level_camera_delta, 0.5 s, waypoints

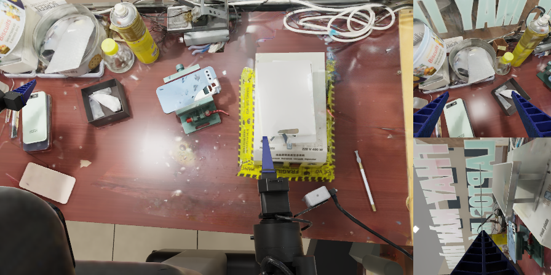R 36 681 152, 0 2 100, 2 100 -2, 1. L -517 645 304, 22 61 76, 96 -2 -27, 103. Camera 883, -12 97 23, 99 13 0

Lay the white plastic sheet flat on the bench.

R493494494501495501499
